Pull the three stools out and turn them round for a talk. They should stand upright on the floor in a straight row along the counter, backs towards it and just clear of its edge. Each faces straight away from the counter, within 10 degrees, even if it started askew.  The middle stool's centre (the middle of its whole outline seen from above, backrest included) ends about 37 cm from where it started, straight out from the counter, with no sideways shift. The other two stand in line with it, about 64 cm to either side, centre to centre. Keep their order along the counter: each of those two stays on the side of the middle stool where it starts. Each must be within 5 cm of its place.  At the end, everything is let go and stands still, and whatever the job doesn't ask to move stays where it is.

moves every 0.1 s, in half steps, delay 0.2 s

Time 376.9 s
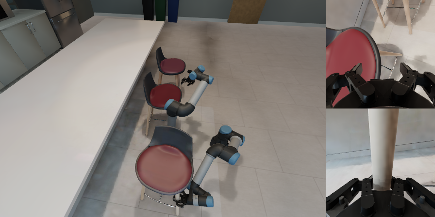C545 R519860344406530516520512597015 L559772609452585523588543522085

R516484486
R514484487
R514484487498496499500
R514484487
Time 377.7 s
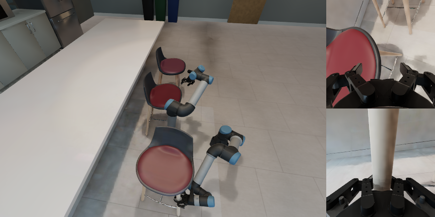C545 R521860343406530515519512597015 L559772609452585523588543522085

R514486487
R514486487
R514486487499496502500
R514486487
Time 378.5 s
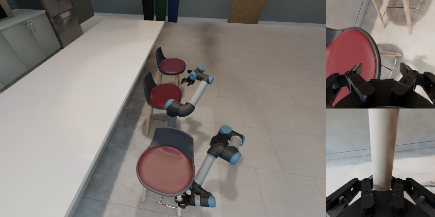C545 R522860342406530514518511598015 L559772609452585523588543522085

R500500500500500500500
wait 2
R503498497
R503498497
R503498495
R503498497
R503498497
R503498497
R503498497
R503496497
R503496497
R505498495
R508496494498500501500
R511494490
R515494490498498501500
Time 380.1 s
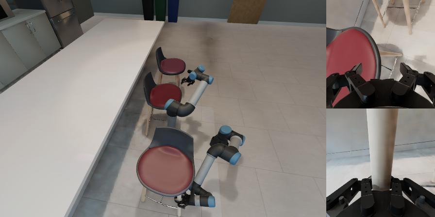C545 R521860342406530514518512598015 L559772609452585523588543522085

R518496486
R521496485
R524494481498496499500
R526494480498494499500
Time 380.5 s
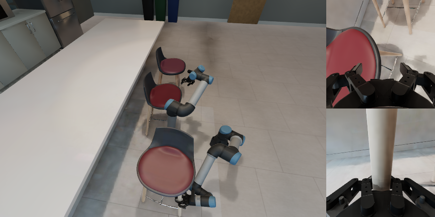C545 R523860342405529514519512597015 L559772609452585523588543522085

R528492479500492500500
R541488469498492499500
R528488479500494500500
R530488479
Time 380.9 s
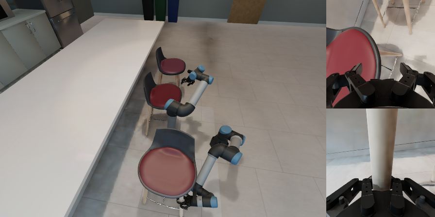C545 R526860340405530512516512598015 L559772609452585523588543522085

R530488479499494502500
R532490480498494501500
R530490479498494499500
R532490480
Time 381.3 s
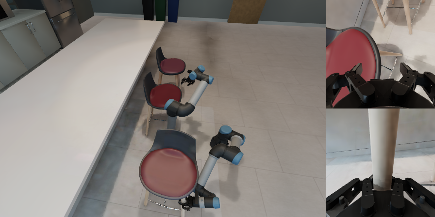C545 R530860338405529510514512598015 L559772609452585523588543522085

R533488478498494499500
R533486478498494501500
R547478469498492501500
R542478474498492501500
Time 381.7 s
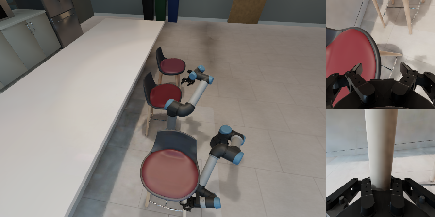C545 R532861337405530509513512598015 L559772609452585523588543522085

R500500500500500500500
R500500500500500500500
R513488491
R511488490
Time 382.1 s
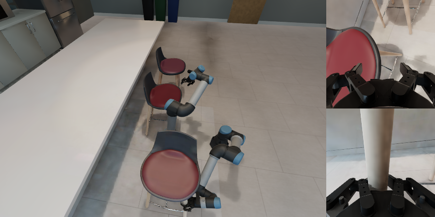C545 R532863337405530509513511598015 L559772609452585523588543522085

R501494498
R502494499
R502492499
R502492499
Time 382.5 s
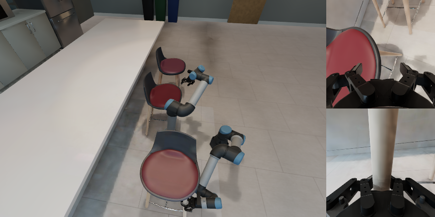C545 R534863336405530509513511599015 L559772609452585523588543522085

R501494498
R501494498
R503492497498498501500
R505492495495498503500
R510494494
R513494491
R518494488500498500500
R520494487
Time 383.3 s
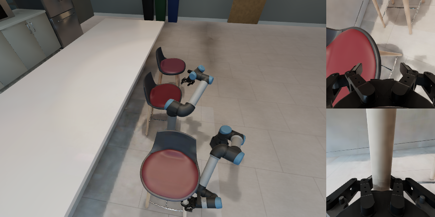C545 R534863336405530508512513598015 L559772609452585523588543522085

R523494485500494500500
R525492484
R527490482500494500500
R528490480
